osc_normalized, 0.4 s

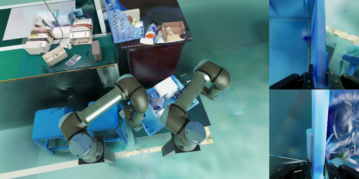R 578 -562 -449, 15 34 -93, -43 87 25, 22. L 289 -48 -457, -24 -12 -96, -44 90 0, 23. Camera -151 20 1089, 45 -3 -89, -11 -99 -2

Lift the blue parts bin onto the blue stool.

[-0.308, 0.045, 0.618, 0.007, -0.006, -0.181, 1.00, 0.084, 0.229, 0.634, 0.004, 0.008, -0.186, 1.00]
